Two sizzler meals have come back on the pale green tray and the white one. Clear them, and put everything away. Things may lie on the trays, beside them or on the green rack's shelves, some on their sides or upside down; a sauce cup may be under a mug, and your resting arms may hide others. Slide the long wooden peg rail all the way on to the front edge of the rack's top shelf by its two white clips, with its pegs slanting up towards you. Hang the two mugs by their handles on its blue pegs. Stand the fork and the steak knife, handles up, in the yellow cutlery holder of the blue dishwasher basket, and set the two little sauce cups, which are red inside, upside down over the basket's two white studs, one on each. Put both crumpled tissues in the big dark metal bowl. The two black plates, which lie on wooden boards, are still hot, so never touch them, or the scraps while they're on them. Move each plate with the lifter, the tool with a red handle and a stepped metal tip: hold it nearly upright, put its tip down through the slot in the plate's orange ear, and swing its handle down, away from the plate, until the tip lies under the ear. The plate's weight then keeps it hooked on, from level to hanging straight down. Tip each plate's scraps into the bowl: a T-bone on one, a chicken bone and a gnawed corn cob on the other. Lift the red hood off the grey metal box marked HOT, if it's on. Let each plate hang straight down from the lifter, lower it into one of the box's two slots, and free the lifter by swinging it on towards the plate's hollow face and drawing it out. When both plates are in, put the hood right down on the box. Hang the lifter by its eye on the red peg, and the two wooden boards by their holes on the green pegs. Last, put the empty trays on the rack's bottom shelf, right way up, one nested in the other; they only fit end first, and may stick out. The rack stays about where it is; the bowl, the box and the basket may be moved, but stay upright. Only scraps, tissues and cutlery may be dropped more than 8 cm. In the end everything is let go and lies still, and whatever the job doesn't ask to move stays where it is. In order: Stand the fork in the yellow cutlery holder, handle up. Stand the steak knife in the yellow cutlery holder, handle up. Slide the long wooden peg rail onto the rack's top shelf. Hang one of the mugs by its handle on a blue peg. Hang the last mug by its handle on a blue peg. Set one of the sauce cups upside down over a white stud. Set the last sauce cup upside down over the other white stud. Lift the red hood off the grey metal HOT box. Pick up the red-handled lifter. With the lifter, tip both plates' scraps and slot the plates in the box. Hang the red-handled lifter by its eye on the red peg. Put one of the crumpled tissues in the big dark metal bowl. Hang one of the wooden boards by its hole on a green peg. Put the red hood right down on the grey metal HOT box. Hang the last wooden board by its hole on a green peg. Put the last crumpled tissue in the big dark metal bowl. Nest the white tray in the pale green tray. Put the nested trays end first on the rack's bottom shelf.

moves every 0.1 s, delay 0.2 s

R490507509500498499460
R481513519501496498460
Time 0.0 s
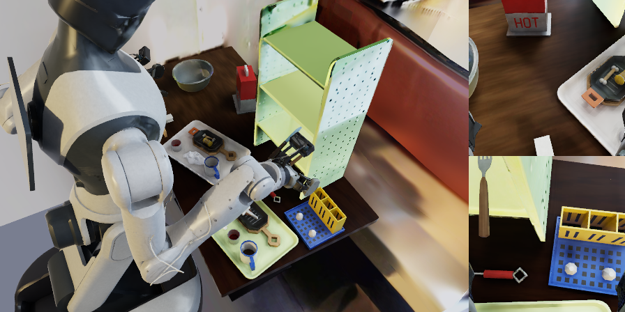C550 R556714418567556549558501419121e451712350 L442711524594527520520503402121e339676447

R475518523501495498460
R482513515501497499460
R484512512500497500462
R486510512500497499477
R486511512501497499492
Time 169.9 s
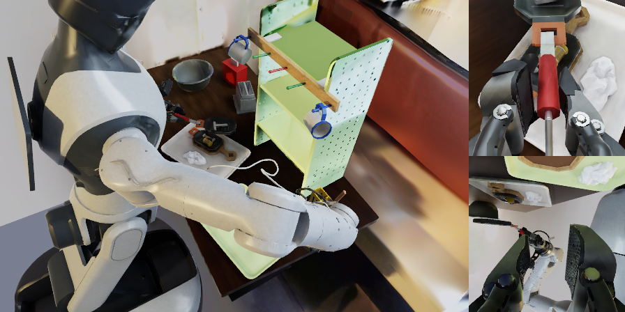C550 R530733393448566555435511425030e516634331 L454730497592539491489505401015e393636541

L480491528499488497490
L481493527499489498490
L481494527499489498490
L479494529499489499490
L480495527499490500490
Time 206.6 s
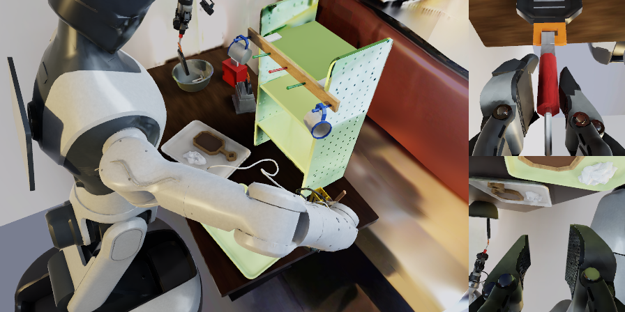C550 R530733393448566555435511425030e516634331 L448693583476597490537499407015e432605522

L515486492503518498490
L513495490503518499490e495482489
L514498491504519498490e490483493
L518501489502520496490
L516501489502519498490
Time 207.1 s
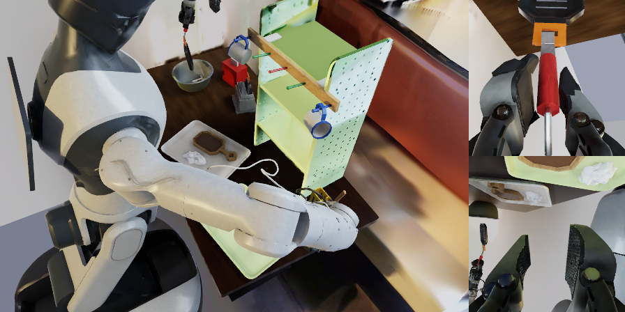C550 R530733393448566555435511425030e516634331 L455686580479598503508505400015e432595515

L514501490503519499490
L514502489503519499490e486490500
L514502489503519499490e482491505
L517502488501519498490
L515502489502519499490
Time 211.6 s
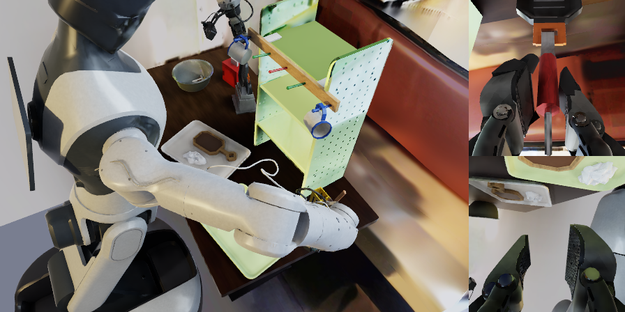C550 R530733393448566555435511425030e516634331 L510687553526596505476501597015e431593513

L505505500502504501490
L504503500501503500490
hold
hold
hold
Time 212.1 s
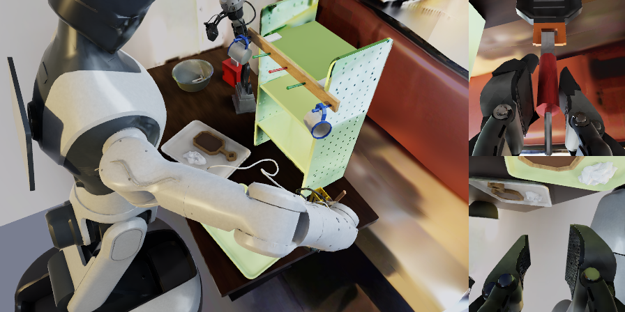C550 R530733393448566555435511425030e516634331 L512688553526596505482499598015e433594513

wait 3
L499504499500501501490
L498508498501502501490
L498511499
L498512499
L498512501
L498511501
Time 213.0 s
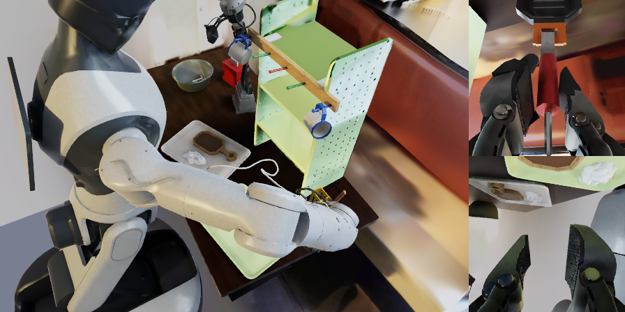C550 R530733393448566555435511425030e516634331 L512691553526596506484498599015e433595513

L492510500501500497490
L487509499502500493490
L482508499501499491490
L483508499501499491490
L482512499501499490490
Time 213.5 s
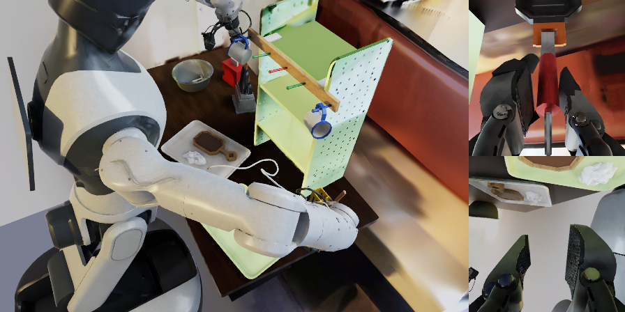C550 R530733393448566555435511425030e516634331 L510696552533594507485498599015e431594515

L482515498502499489490
L484520498501499491490
L488523497501500492490
L490525499501500492490
L490527499501499492490
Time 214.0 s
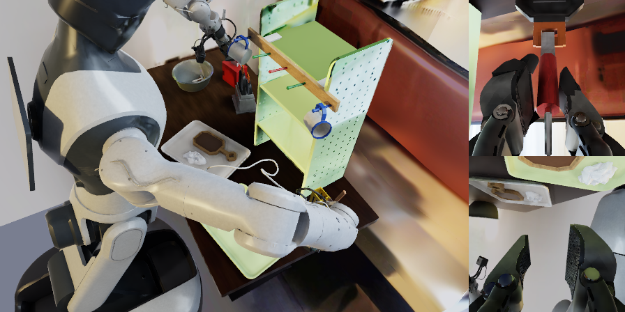C550 R530733393448566555435511425030e516634331 L504703551551586510484497599015e422592519

L492524500501499494490
L492522498500500496490
L494517500501500495490
L493515500501499494490
L491511499501499491490
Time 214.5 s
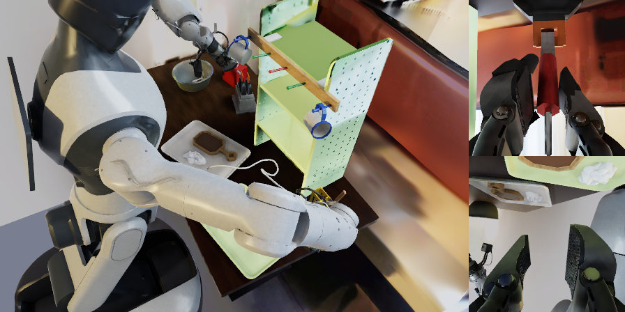C550 R530733393448566555435511425030e516634331 L502713551562578512484497599015e421598524

L489509499501499488490
L486510499502499486490e493517513
L486511498503499485490e494523514
L485514498502500485490
L487515498502500484490
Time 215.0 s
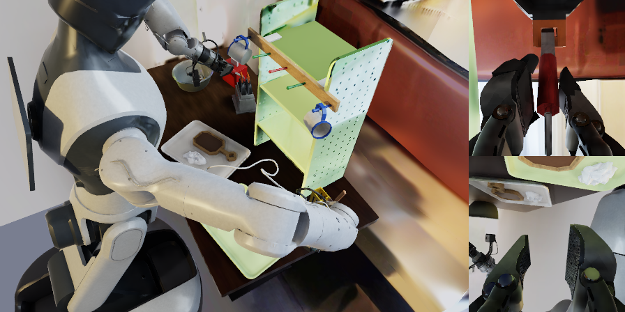C550 R530733393448566555435511425030e516634331 L499716551578561515483497599015e418606530

L489515500502499484490
L491515499502499484490
L492514499503499485490
L492515499502500485490
L492515499502500484490
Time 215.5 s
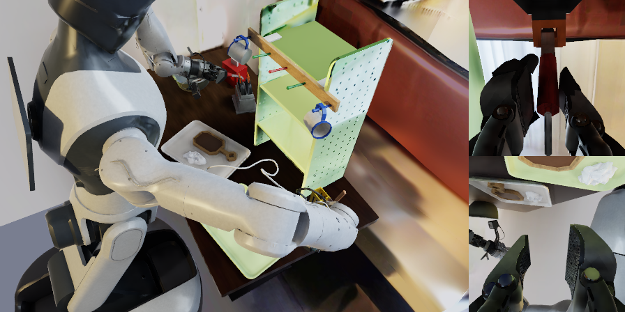C550 R530733393448566555435511425030e516634331 L494721550593533518482497598015e415624537

L491515499503499484490
L493512499501499492490
L493506499
L493497499e486499504
L489494498e482496505
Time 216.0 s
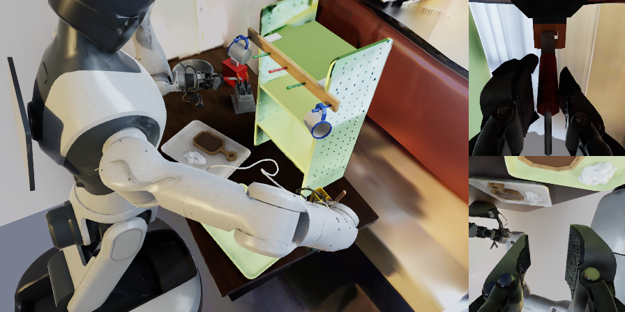C550 R530733393448566555435511425030e516634331 L492726549598510519481498598015e415642538

L487492500
L493495500
L497499501
hold
hold
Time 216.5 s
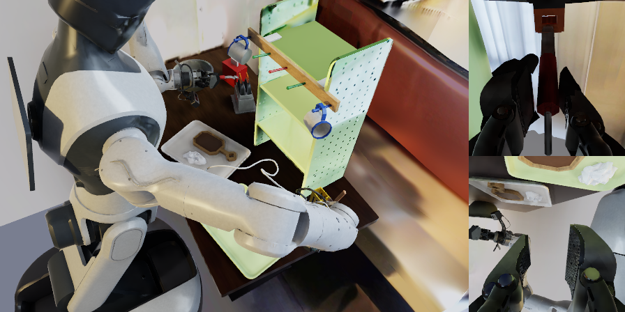C550 R530733393448566555435511425030e516634330 L488723549598510519481498598015e410639540

hold
R495499507504502498500 L497490490501502503490
R490499515509505497500 L495478480501505505490
R486497519511506498500 L496471477501505505490
R486497518511506498500 L502475475501506507490
R486497517511505498500 L507481470501507509490e519460490
R486498516510505498500 L510482468502508509490e530460485
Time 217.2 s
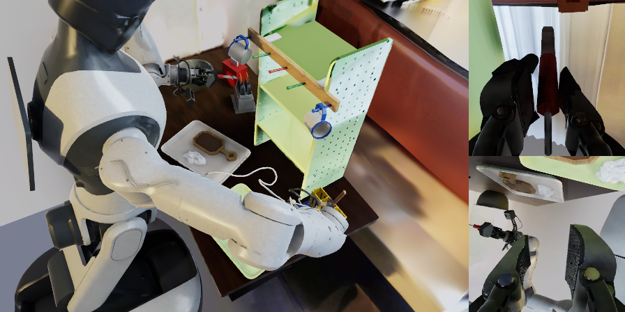C550 R527733399455561565431523431030e514636325 L486716541598518513488495599015e407629539

R490499511506504499500e492509488 L507489478502506506490
R490499511507504499500e492510488 L506489479501506506490
R489498515510505498500 L506488473501507509490
R485498517510505498500 L509483467501509509490e526461474
R490499510506503499500 L506489480501505505490e524474479
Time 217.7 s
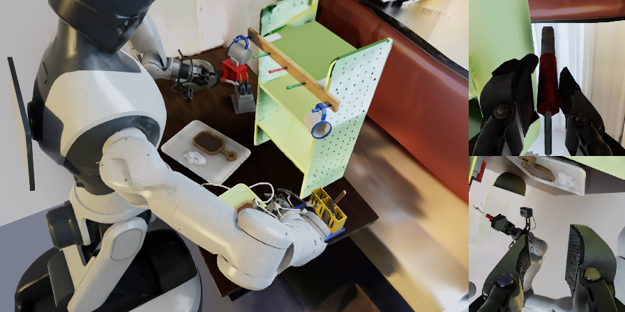C550 R522732407463551578427536442030e510640319 L489710527595532502501492600015e415613534

R490499510506503499500 L504489480501506506490
R489498515509505498500 L503487473500507510490
R484498517510505498500 L507481468501508510490
R489500510506503499500 L505487481501505505490
R490499511506503500500 L504485480501506505490e505478476
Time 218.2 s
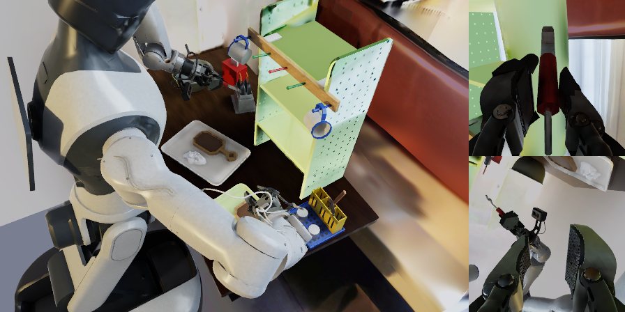C550 R517731414472540587425548454030e509643318 L492704514588546491514493599015e423597522

R490497516509504498500 L503484473500507508490e503470468
R484497518510504498500 L504479469500509509490
R489500511506502499500e500510501 L503486481500506505490
R489499512506502500500e500511502 L504485482501505504490
R490495516509504498500 L503484474501507508490
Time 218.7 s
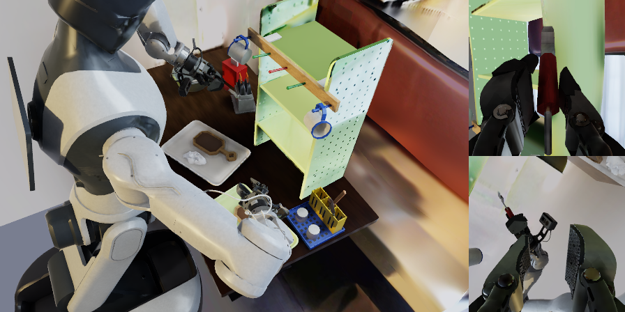C550 R512729421479528594424556467030e509647319 L493696501580557481526496596015e423584509

R485495519510504498500 L505478468501509509490
R489497513506502500500 L504484480501506505490
R489496514506502500500 L505484480502506505490
R490491519509504498500 L504484473501507508490
R485490522511503499500 L508478469502508508490
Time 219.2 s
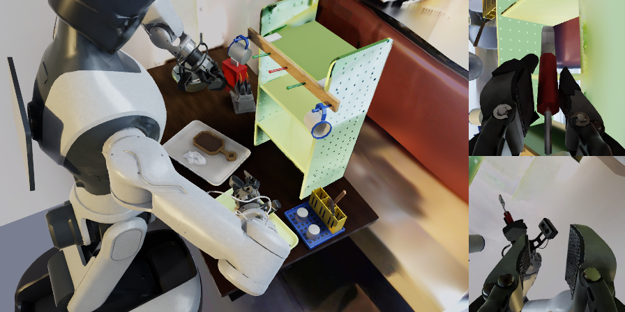C550 R508727428486515598425563480030e511653322 L494689490569567473536500593015e419575496

R489494515507501500500 L506485480502505505490
R490491516507501500500 L507484479503505504490
R492485521509503498500 L506484473503506508490
R488483526511503499500 L510479468504508508490
R490489518507502500500e498516506 L508485479503506505490
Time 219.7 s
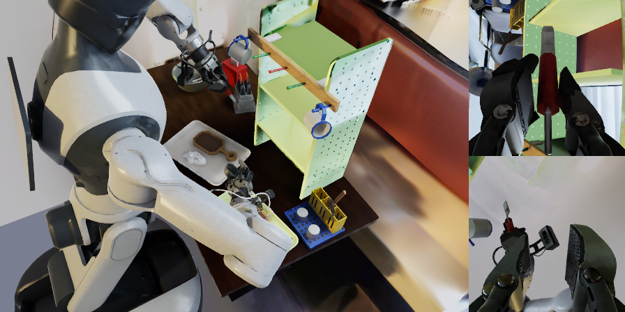C550 R504722437492500600426567494030e513659328 L496682478556577469545503589015e415570484

R490482518510502500500e495519504 L509481472504507507490
R492471522515505500500 L509475459505509513490
R491465518517506502500 L511479469504507506490
R492464509517506503500 L507492490502503500490
R495478503510504502500e489517494
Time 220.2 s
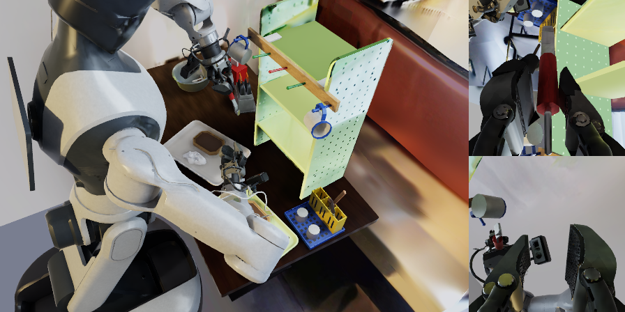C550 R500710448499478598428568514030e512667332 L500672462538587468555506583015e414568471

R498479496508504503500e485514486
R505474489510507504500
R503474489510506503500
R502479497507504502500
R503483503504502502500e490509493
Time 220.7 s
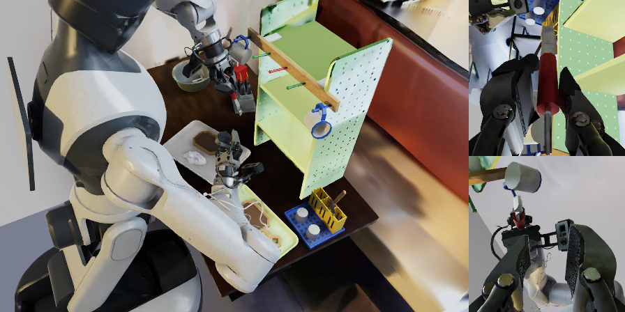C550 R499696447510459591427559535030e508673330 L501671461538587469556505583015e414568470

R503485505503502502500e489510493
R504489502503503502500
R502492502
R501492503502501501500
R501492503e492508496
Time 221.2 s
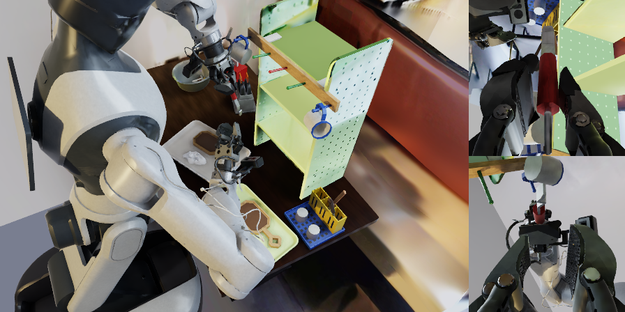C550 R501689448515454587427555541030e505676328 L501671461538587469556505582015e414568470

R501492503502501500500e490509495
R503494501
R502495501501501501500
R500496501
Re495504498
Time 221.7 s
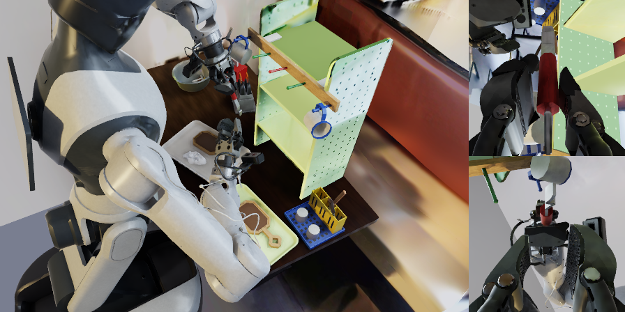C550 R502685449516451586428554544030e503678327 L501671461538587469556505582015e414568470

Re495504498
hold
hold
hold
hold
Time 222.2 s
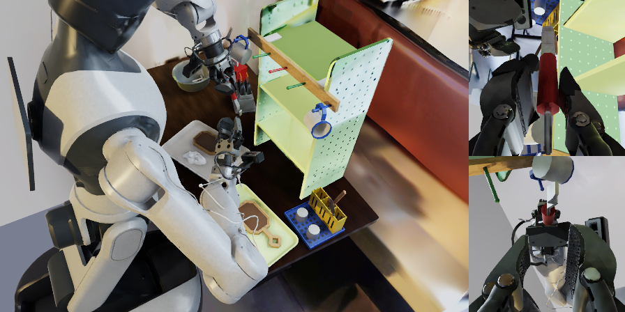C550 R502685449517451586428553544030e502679327 L501671461538587469556505582015e414568470

R503495509
R505492516501499501500
R504488517
R505491514e496510507
R504493511501499500500e494511504
R505494512
R504492516
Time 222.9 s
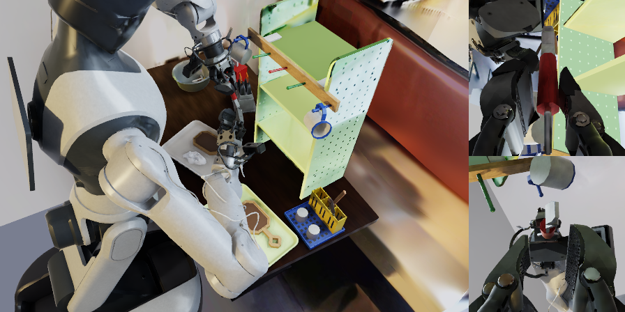C550 R503681456516450585427552544030e503682330 L501671461538587469556505582015e414568470

R502492511501500500470
R501495504501500499470e498504503
R501500501500500499482
R502500500500501500492
R501500500500501500492
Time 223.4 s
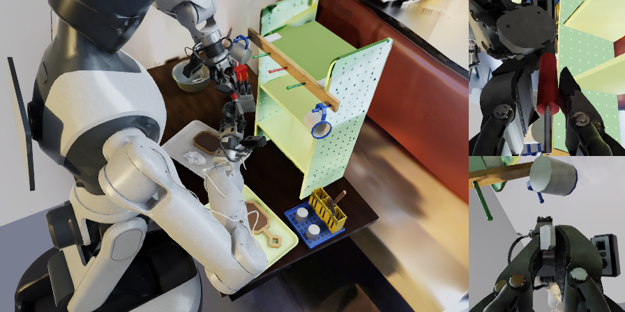C550 R504679460516450585426551544009e502684333 L501671461538587468556505582015e414568470

R501500500500501500492
hold
hold
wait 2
L499501500500500500527
L499501500500500500527
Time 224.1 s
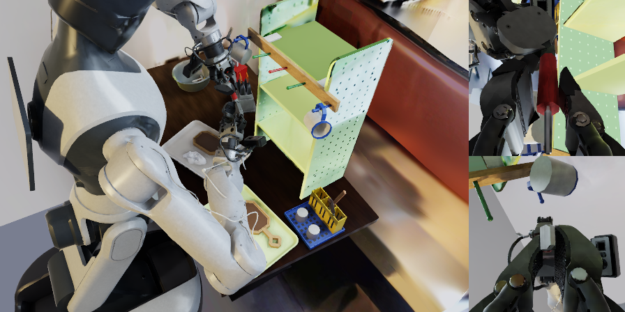C550 R504679460516450585426551544009e502684333 L501671461538587469556505582015e414568470

R500500501500499500494 L501499499499500500521
R500500501500499500494 L502498500499500499505
R500500500501500500494 L502498500
L502498500
L503498500
